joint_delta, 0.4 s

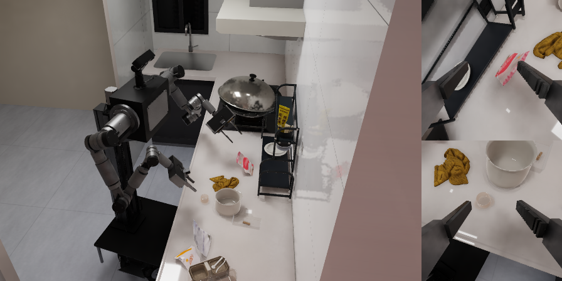R joints 114 -84 -106 -127 21 109 0, 340 -160 142, 53 30 -79, 50 -86 1, 60. L joints 63 80 -43 -128 4 97 1, 442 246 207, 77 -16 -62, -54 -68 -50, 66. Camera 908 -1475 1398, -28 78 -56, 94 34 0

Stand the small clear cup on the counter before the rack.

R578531686403594645488499 L453636569530483619439499
